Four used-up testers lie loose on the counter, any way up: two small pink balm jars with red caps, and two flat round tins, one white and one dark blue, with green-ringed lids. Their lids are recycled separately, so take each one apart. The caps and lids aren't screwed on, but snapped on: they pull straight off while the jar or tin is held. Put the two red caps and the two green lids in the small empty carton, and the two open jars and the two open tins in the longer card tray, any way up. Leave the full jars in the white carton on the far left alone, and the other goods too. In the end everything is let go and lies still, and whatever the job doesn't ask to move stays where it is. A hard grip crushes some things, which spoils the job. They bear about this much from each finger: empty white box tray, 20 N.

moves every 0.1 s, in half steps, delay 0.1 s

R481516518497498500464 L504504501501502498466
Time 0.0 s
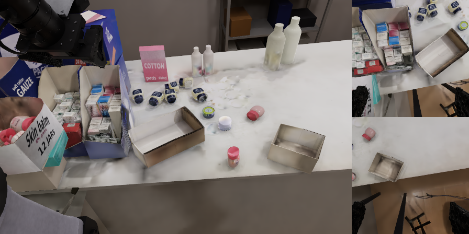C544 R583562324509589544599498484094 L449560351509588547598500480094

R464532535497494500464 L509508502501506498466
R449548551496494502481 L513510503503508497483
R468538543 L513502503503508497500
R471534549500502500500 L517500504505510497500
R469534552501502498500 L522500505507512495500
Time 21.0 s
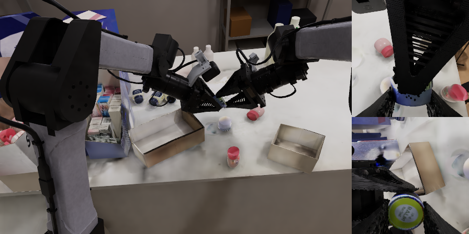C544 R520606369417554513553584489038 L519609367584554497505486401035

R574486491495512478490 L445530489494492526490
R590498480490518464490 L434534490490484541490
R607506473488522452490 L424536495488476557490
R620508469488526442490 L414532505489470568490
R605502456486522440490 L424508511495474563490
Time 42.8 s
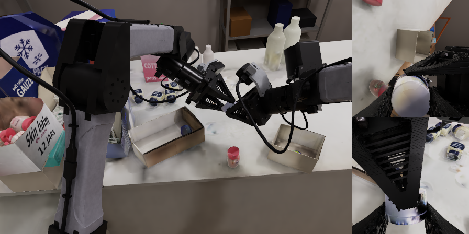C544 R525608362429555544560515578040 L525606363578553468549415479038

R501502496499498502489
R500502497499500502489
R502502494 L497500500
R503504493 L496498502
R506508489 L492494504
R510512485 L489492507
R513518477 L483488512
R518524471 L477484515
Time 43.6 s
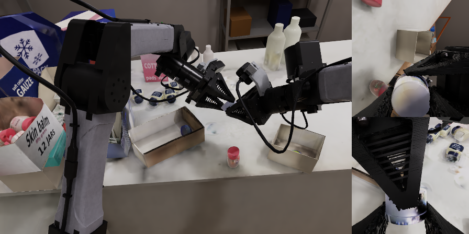C544 R525608362429554545560514579040 L525605363578553467549416478038

R537534458489496491490 L455484515505504509490
R555542447482496481490 L431484516513510518490
R572542442474498469490 L410492510523516526490
R573530448475496461490 L407510484522524533490
R568512454477494458490 L415526459517530539490
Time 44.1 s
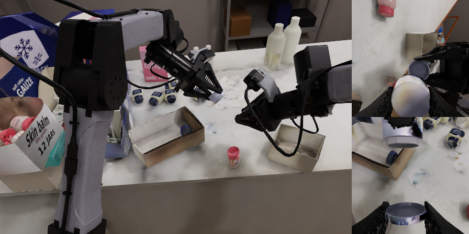C544 R533612358433563539559513580040 L514603369572563471554423466038

R569508456475492457490 L420522453520532539490
R573514448471494456490 L417512456524534540490
R574518444468494456490 L416506455527534540490
R575524439467494455490 L410496456528532538490
R576526438464494456490 L409492457530530539490
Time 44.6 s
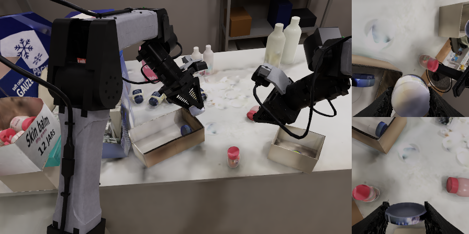C544 R544610356450580533558503581040 L502610365550581471560443444038

R576526438462494454490 L406494463531530538490
R576522438464494456490 L408498467531530538490
R576520438464496456490 L410502474534532538490
R577518436464496456490 L411504480535530539490
R575516439464496458490 L416502483535530536490
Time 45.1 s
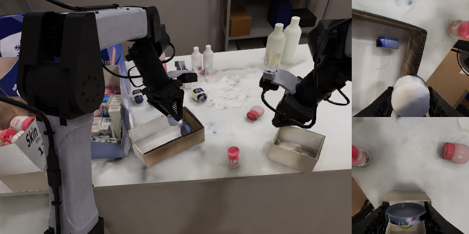C544 R555612352471594520556499583040 L487612359526594478558466426038

R571514441467496461490 L422500488533526532490
R564512443468496466490 L434498493529522528490
R547508448473498476490 L451494497522514520490
R542506451476500478490 L458494497519512518490
R538506453477500481490 L462492493517510517490
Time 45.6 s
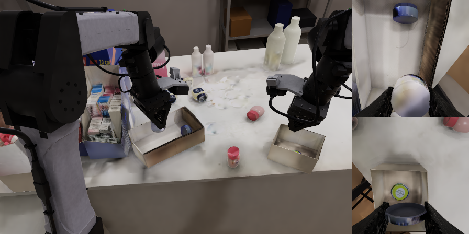C544 R563613349488599511554497584040 L478614358511599489551485415038

R537504458478500482490 L462492490516510515490
R535504459480500484490 L463490488514508514490
R534504458480500484490 L466490491516508513490
R532504457479500485490 L465490490514508514490
R534504458479500485490 L466490491514506514490
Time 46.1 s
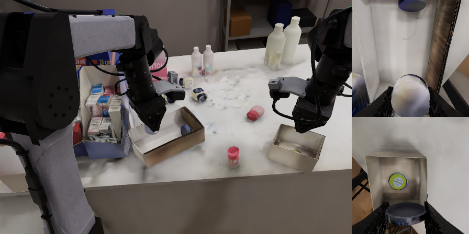C544 R566613348495600508553496585040 L474615357505600494547493412038

R527504460480500489490 L472488493512504510490
R524504460482500491490 L478488492509502508490
R520502462482500493490 L481488492508500506490
R517502463484502495490 L483488492506500505490
R516502464484502495490 L485488490506500505490
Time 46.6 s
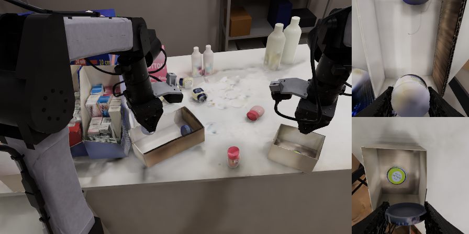C544 R567613347498600506552496585040 L472615358502600497545497411038

R516502464484502495490 L486488489506500505490
R514502467485502496490 L489488491505498504490
R507502475490500497490 L493494497
R503502484493500499490 L496500499
R501502493 L497504497
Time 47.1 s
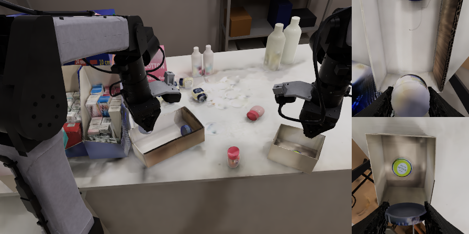C544 R569613343500600500553500585040 L471613356501600500545500411038

R500502497 L500504497
L500502497
hold
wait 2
R500520500 L500524503
R500542497 L502548507
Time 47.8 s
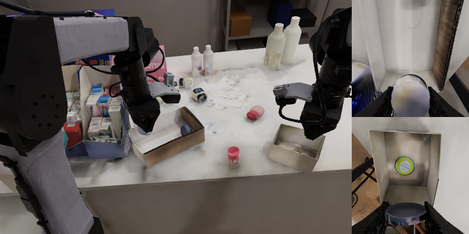C544 R569614342500600499553501585040 L471614356501600500545500411038

R500558497 L501562506
R500564500 L502564510
R502556510506500499490 L504560511
R502538514508500499490 L504548511
R502532514510500498490 L502542510
